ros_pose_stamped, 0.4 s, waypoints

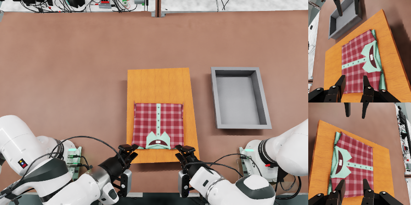R -17 -71 272, 60 43 -67, 73 5 68, 36. L -14 108 267, 53 -52 -67, -73 12 -67, 36. Camera -89 22 1038, 35 1 -94, 0 -100 -1
right_pose: {position: {x: -0.0167, y: -0.0712, z: 0.2719}, orientation: {x: 0.570, y: 0.715, z: 0.390, w: 0.108}}
right_gripper: {position: 0.0362}
left_pose: {position: {x: -0.0144, y: 0.1083, z: 0.2670}, orientation: {x: -0.529, y: 0.745, z: -0.400, w: 0.075}}
left_gripper: {position: 0.0356}

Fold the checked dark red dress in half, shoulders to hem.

right_pose: {position: {x: -0.0182, y: -0.0713, z: 0.2707}, orientation: {x: 0.571, y: 0.716, z: 0.388, w: 0.105}}
right_gripper: {position: 0.0361}
left_pose: {position: {x: -0.0143, y: 0.1074, z: 0.2691}, orientation: {x: -0.528, y: 0.744, z: -0.402, w: 0.072}}
left_gripper: {position: 0.0355}
